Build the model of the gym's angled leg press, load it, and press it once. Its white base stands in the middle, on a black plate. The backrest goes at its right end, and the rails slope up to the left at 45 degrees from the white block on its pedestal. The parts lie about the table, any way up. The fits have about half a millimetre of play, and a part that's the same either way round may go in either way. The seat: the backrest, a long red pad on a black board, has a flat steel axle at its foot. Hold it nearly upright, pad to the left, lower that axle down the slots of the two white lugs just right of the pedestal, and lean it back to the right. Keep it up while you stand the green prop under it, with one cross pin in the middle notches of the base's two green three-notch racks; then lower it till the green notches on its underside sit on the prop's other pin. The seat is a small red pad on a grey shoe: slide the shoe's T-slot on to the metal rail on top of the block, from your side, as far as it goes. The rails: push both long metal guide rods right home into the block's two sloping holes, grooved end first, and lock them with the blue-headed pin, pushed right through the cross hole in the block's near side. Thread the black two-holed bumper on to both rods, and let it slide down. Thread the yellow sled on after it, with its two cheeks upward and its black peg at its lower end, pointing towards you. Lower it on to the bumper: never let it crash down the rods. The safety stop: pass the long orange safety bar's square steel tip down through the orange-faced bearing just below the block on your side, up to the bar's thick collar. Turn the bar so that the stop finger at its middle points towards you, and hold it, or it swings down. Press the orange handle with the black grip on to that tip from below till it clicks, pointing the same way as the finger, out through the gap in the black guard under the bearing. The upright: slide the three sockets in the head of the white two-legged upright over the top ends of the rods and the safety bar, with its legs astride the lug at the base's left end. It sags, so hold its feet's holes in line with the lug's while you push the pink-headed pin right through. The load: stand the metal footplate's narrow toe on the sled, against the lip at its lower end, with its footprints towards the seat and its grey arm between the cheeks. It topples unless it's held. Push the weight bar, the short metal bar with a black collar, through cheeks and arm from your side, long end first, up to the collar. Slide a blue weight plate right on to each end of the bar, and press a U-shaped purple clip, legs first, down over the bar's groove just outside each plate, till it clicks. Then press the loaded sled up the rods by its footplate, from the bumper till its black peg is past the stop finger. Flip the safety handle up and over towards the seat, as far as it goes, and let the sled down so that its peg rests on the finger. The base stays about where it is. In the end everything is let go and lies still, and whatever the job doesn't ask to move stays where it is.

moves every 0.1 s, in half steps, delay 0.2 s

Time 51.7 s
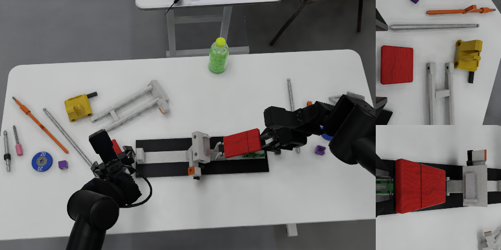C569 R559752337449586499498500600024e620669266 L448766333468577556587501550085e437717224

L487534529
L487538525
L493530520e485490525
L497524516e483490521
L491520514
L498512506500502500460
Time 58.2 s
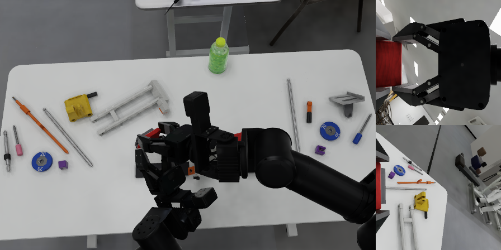C569 R481709330423548542563547562064e600688269 L481713326464447577563547562064e444718223

R500502498500500500460
hold
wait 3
L500500500500500500514
L500500500500500500512
L500500500500500500511
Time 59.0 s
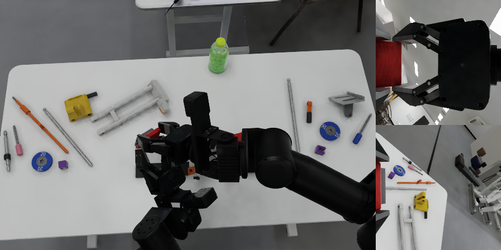C569 R481709330423548542563547562064e600688269 L481713326464447577563547562064e444718223

hold
hold
hold
L505508488
L511516477
L518528457
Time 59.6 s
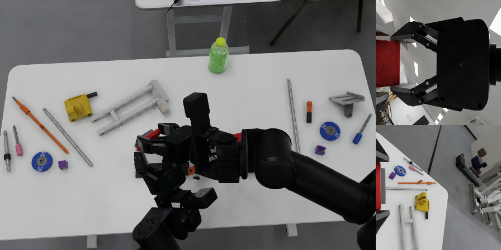C569 R481709329423548542563547562064e600688269 L482713326464447577563547562075e444718223

L523538445
R506496496503486488490 L523544447491508512500e496504450
R514494491505474476490 L518542455483518523500e469498442
R533500490508466468490 L502550464476526531500
R543514480510462464490 L495552474474532537500
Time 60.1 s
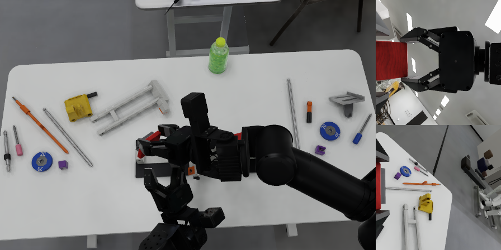C569 R482709328423552537561543566064e601685271 L487720316471448580563552557075e443719217

R561542473510460460490 L491560482470536543500
R574560465510456458490 L487562485470538547500
R584582462510454454490 L482566489470538547500
R582590462510454454490 L480566495470538547500
R578600466508454456490 L482562503470540547500
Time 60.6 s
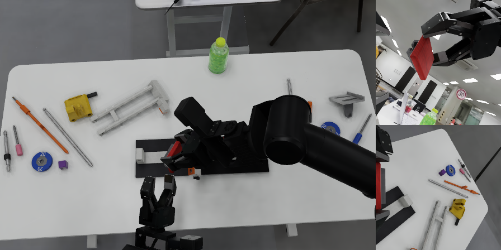C569 R496719320435574515542519589064e604671278 L487735311513469594551583520075e422712210

R575604472508454458490 L484558509470540547500
R561594487508460460490e481484515 L491544516474534541500e447454529
R544582498508464464490e467486522 L497532522478530537500e463464530
R523556523505472474490 L508520532485524527500
R514540543503480482490 L512512543489518521500
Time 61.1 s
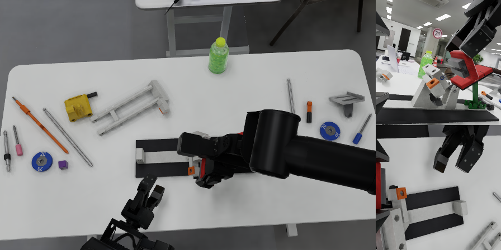C569 R513741315460592502512502599064e603665281 L485750312547505588519597485075e404700215

R506518536502492490490 L509506528495508512500
R503508512 L501498514
hold
hold
hold
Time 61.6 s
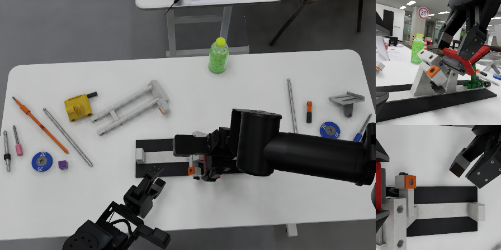C569 R516749321473596500497499600064e596662285 L488753318556520580502597474075e402698222

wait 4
R500500506
R499500512
R499500512
R499500512
R499500512
R500500510
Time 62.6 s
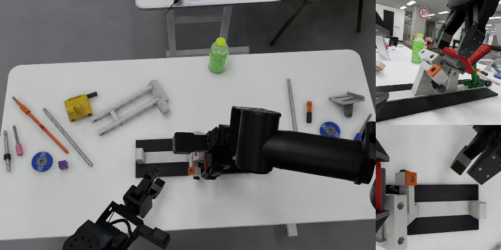C569 R516749322473596500497500600064e595661286 L487754318556520580502597474075e402698222

R498500510
R499498516
R499498516
R501498512
R502496508
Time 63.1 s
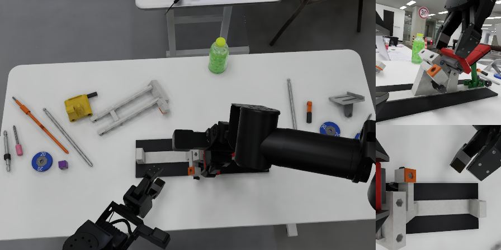C569 R516750323473596498497501600064e594661286 L487754318556520580502597474075e402698222

R502496508
R502496508
R502496508
R502498506
R502498506
R502498506
R502498506
R502498506
R502498504
R502498504
R500498504
R500498504
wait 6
R500498508
R499498514
R499498516
R499498516
R499498516
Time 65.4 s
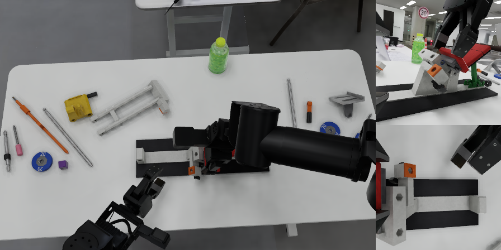C569 R516750326473596499497500600064e594661286 L487754318556520580502597474075e402698222

R497498514
R498498508
R498498504
hold
hold
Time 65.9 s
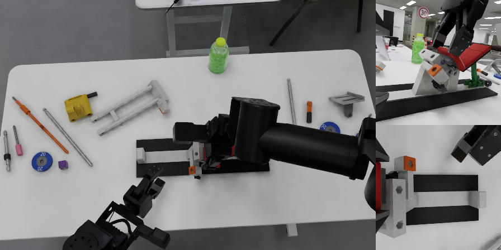C569 R516750328473596500497500600064e593661287 L487754318556520580502597474075e402698222

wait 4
R498498508
R499498512
R499498514
R499498514
R499498516
R499498516
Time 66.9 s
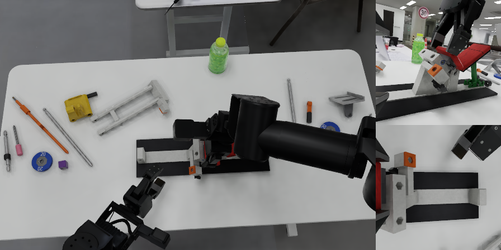C569 R516750330473596499497500600064e592661287 L487754318556520580502597474075e402698222

R500498510
R498498504
hold
hold
R500498508
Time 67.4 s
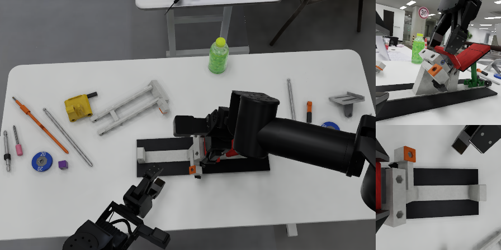C569 R516750333473596499497500600064e591660287 L487754318556520580502597474075e402698222

R499498514
R499498516
R499498516
R499498516
R499498516
R500498510
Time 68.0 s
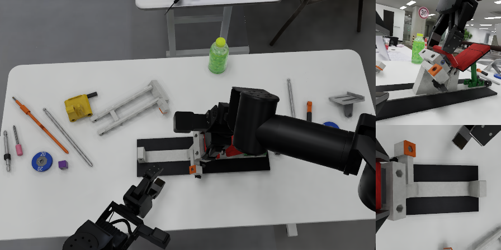C569 R516750335473596499497500600064e589660288 L487754318556520580502597474075e402698222

R498498506
R498498502
hold
hold
hold
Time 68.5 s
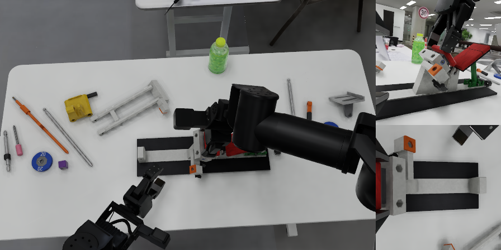C569 R516750337473596500497500600064e588660288 L487754318556520580502597474075e402698222

R500498500500500500514
R500500500500500500512
R500500500500500500510
R500508490
R501516480494500500500
R501514482
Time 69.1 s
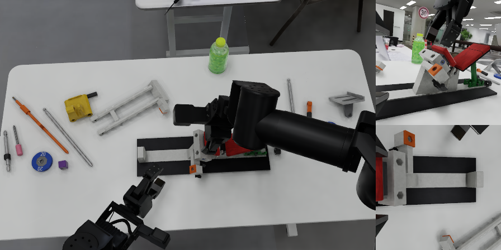C569 R516748340473596502498497600074e588659288 L487754318556520580502597474075e402698222

R503510488
R502506494
R500504496
hold
hold
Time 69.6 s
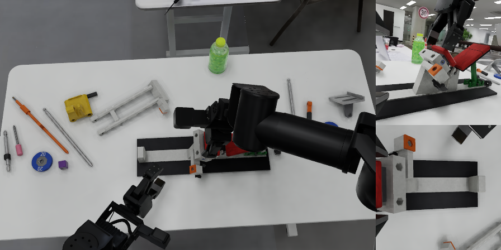C569 R516749338473596500498499600074e589660288 L487754318556520580502597474075e402698222

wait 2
R504486500 L490476504491502514500
R508470500 L480454507483502527500
R514444505 L449448526478504537492
R516428505 L424466536474504545493
R510450506 L387482555474504551484
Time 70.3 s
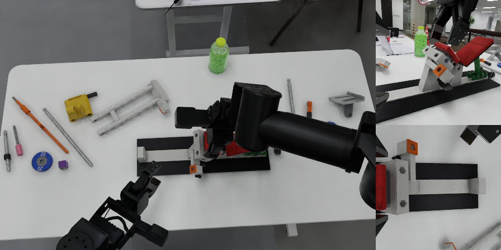C569 R517748337473596499498500600074e590659288 L485751318554532578492594467075e399694222

R502480506 L375490560474504551488
L361500567474502551482
L363506568474502547488
L363510569476502547482
L363514569476502547488
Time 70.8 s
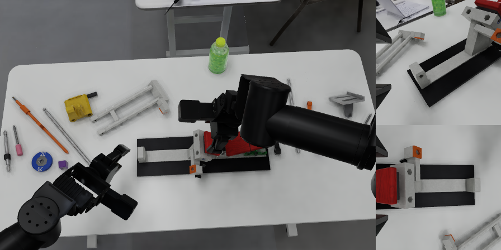C569 R519739337473596500498499600074e593654288 L460750328535570562454570446056e391680230

L371524564474502547486e533506566
L371528564472500549492e546510578
L393532557472500545495
L409532554474502543500
L440542539480502533500
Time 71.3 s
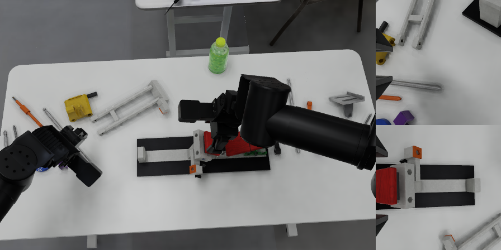C569 R519739337473596500498500600074e593654288 L423758344498592538429525435034e397678247

L461548530487500525500
L483532513491500514500
L498510504
hold
hold
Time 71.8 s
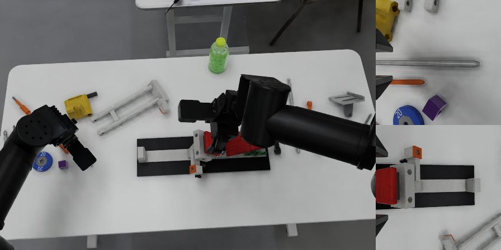C569 R519739337473596500498500600074e593654288 L412767351477594526425500434033e411679263

hold
L494522504
L489546512
L491548512
L496534510
L496524508
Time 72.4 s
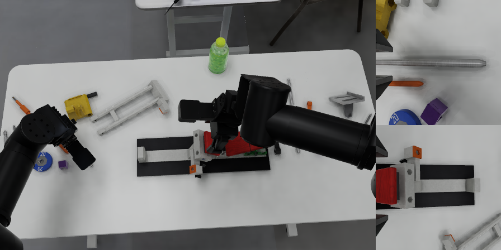C569 R519739337473596500498500600074e593654288 L410772353477594526425500434033e415680265

L498520506
L500512504500500500467
L500504502500500500467
L502500502500502500478
L502500502500502500491
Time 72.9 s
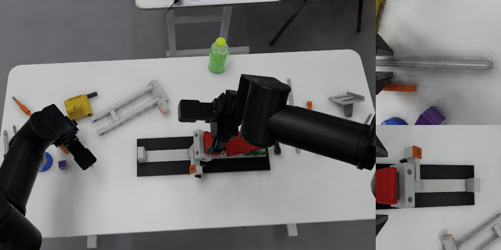C569 R519739337473596500498500600074e593654288 L409777354477594525426500433016e422681270

L502500502502500498491
L502500500502500498491
L500490498
L500480496
L498454490
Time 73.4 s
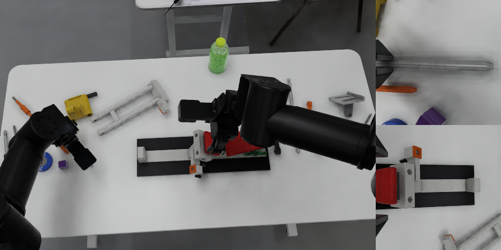C569 R519739337473596500498500600074e593654288 L409777354478594526425500434010e422681269

L501434486
L498454492
L498484498
L498500496
hold
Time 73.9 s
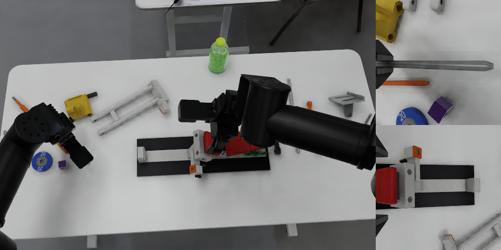C569 R519739337473596500498500600074e593654288 L410767353478594527425501434010e412679264

hold
L496498498
hold
hold
hold
hold
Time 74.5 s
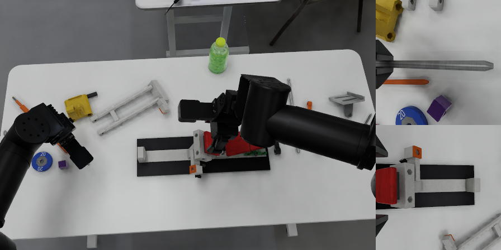C569 R519739337473596500498500600074e594654288 L410767352478594526425501434010e411679263

R514472503502512502500 L514480491495494486491
R526444505504526502500 L529458481491488472491
R547442514506542504495 L543448478488482459491
R557458517506548508495 L555454473486478451491
R585484520506556508487 L567458471485476445491
R601500525506560508490 L572458469481474441491
R615520528504562508485 L579458474481474439491
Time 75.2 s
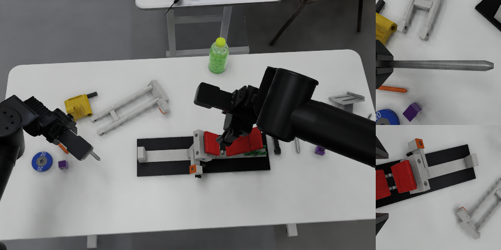C569 R530729341472595513529495596069e602654284 L421757347508599515439516423010e408678261

R621534532504562510490 L577460478481472439491
R625550532504560508484 L581460480481474439491
R623556532504558508489 L581460482483474441491
R617566530504556508484 L583462486483474439491
R617572530504556508490 L581462486481476439491
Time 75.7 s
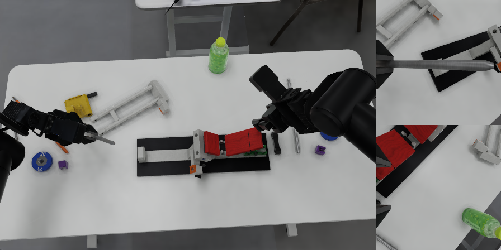C569 R558734350477591534574494567048e615665272 L442745341557582507473527408010e407682256

R607582527504556506491 L578464492479474439491
R601586529504558506500 L580464494481474439491
R577588524504552508500 L574468498483474439491
R557586521504548506500 L572470499481474439491e534558464
R531580518500534504500 L568474503481472439491e542560462
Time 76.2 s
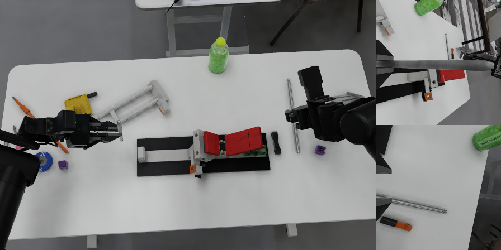C569 R584751360492588548597497523033e618675264 L461733339590541514508516402010e409691249

R513574519500522504500 L566474505481470437491
R503542512500510502500 L558484505481472437491
R500520496 L558490505481472437491
R502502496 L548500506481474445491
L540508504482478451491
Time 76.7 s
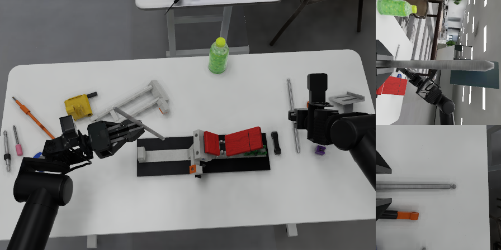C569 R590766365500587550600500501033e612683265 L476726340595497531531491405010e418704241

L536518506488482463491
L538532506491486474491
L522522507495492486491
L510508502496498496491
hold
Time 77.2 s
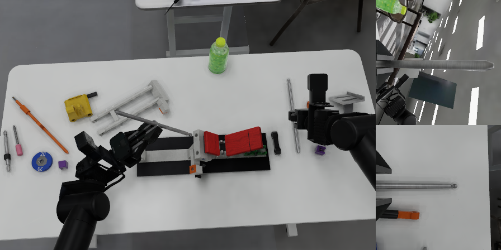C569 R590766365500587550600500501033e612683265 L486729342581467549538465414010e434713237

hold
hold
hold
hold
hold
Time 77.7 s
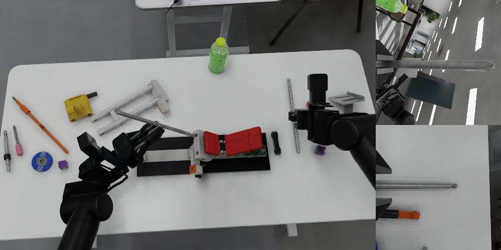C569 R590766365500587550600500501033e612683265 L487729342580467549538464414010e435713237

hold
hold
L506506500
L510510498
L512510499
L512506499
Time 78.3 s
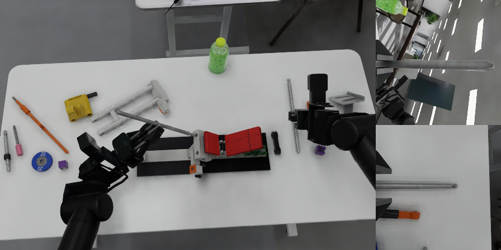C569 R590766365500587550600500501033e612683265 L487730342580467550539464415010e436713237

L512506499
L514508499
L514508499
L510508496e498496510
L506504496e494496508
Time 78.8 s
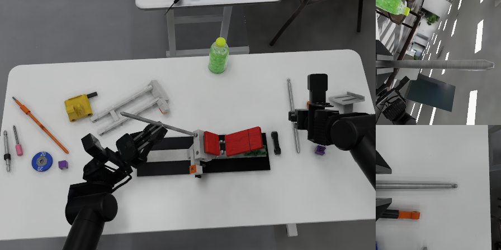C569 R590766365500587550600500501033e612683265 L489732342580467551539464415010e438713238

hold
hold
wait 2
L508508500
L514514501
L514510499
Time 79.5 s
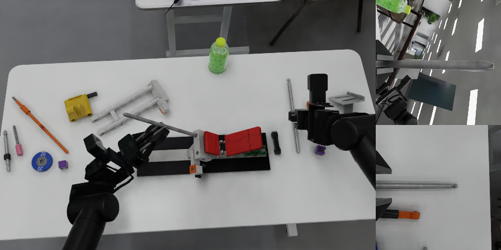C569 R590766365500587550600500501033e612683265 L490732342580467550539464415010e438713239

L510506498
L510506498
L512508501
L512508501
L512508501
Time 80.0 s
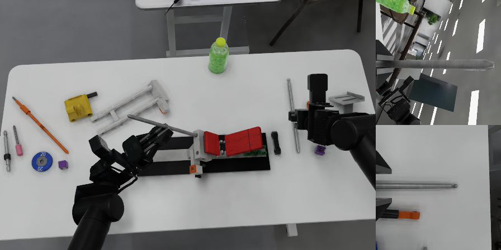C569 R590766365500587550600500501033e612683265 L493735342580467551539464415010e440713241

L508504498e497494512
L506502498e494494510
L506502498
L504504500
L504504498
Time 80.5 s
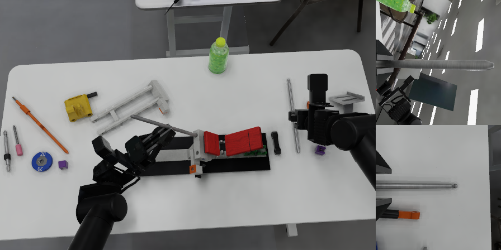C569 R590766365500587550600500501033e612683265 L494736342580466550539464415010e441712243

L504504498
L504504498
L502504498
L502502498
L502502498
L502504498
L502504498
L502504498
L502504498
L502502498500500500514
L502500500500500500512
L500500500500500500510
L496496504
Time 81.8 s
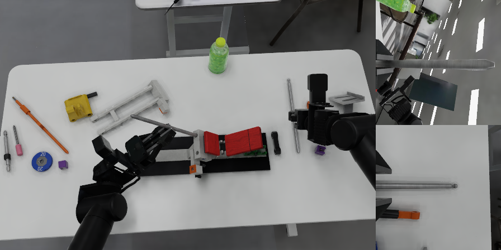C569 R590766365500587550600500501033e612683265 L495737342580467550538464415015e441712243

L496496504
L496496504
L496494504
L496494502
L496496502
L496496502
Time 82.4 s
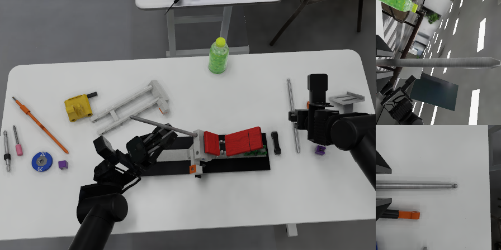C569 R590766365500587550600500501033e612683265 L495737342580467550538464415020e442712243

hold
hold
hold
hold
hold
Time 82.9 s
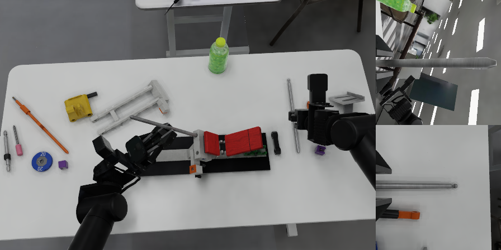C569 R590766365500587550600500501033e611683265 L495736342580467550538465415020e441712243

R499522514 L488506493
R499542526 L477510485
R495542526 L457520470
R497530522 L450522464
R499516514 L465518474
R498514510 L489508487
R499516512 L500500496
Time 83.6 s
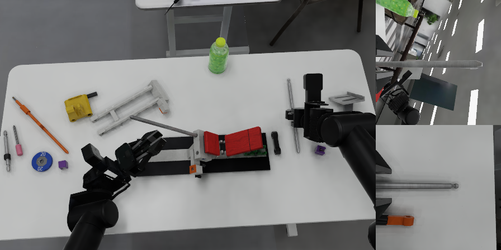C569 R590774369500587549600500501033e605684270 L487739338580467550539464415020e438713240

R498510508502500500467
R498502504502500500467
R498500500502500500479
R500502500500500500491
R500502500500500502491
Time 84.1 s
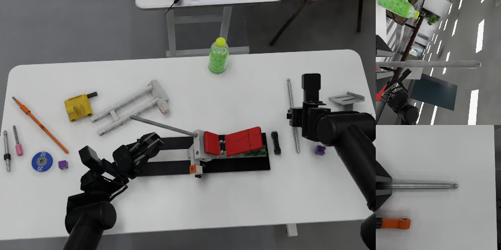C569 R590776371500587550600500501010e601684272 L485740337580467551539464415020e437713239

R500502500500500502491
R500490498
R500480496
R500472496
R498472498
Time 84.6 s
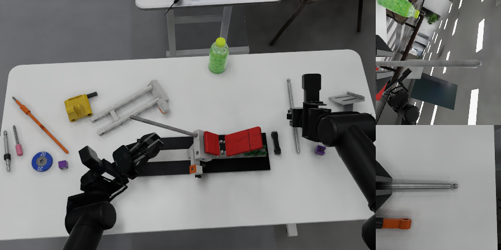C569 R590775370500587550600500501010e602684271 L485740337580467550539464415020e437713239

R498474498
R498478498 Le490496506
R500482498 Le490494506
R500484498 L502506498
R500484498
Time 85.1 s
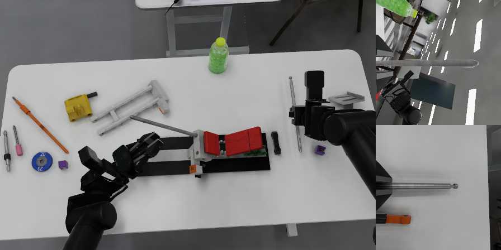C569 R590770369500587550600500501010e607683269 L485740337580466550538465415020e437713240

R500482500
R500488500
R500492502
R500496502
hold
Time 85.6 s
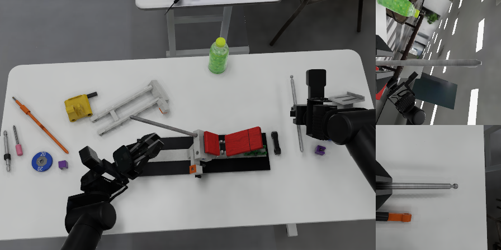C569 R590767369500587550600500501010e609682268 L486740337580467550538464415020e436712240

hold
hold
R488470501512492499491 L468500490
R478444501526484497491 L437500481
R464436494538474496491 L422502490
R455444486542468496491 L428500507
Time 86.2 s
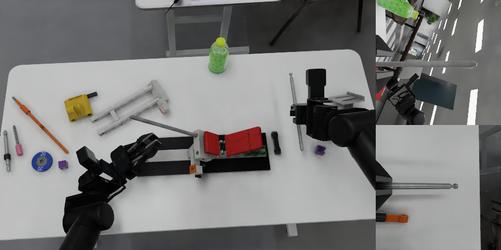C569 R589764369499585553600500503010e610682267 L484740337580467550539464415020e435712240

R437450477544460496491 L457498512
R431454473546454494491 L484498505
R425458468544450494491
R426464466542450494491 L502498496
R425466468540450494491 L502498496
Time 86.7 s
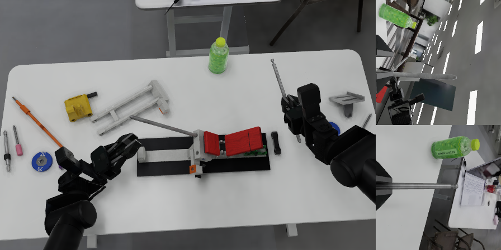C569 R575746368477555581593487535010e624681252 L470740337580467551539464415020e431710240

R425470468538450492491 L502498496
R429472471539450490491e486522495
R427474470539448488491e478526505
R429476473537448488491
R431474477535448486491
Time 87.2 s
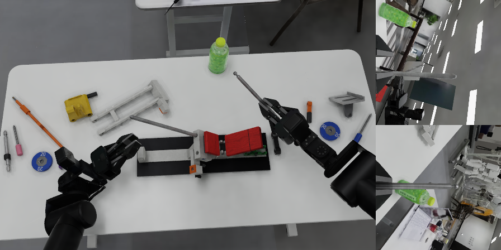C569 R557736361446529579570464562010e625683248 L470740337580467550539464415020e431710240

R431474477535448484491
R431474477535448482491
R431478479535448480491
R429476479535448478491
R431478479535448476491
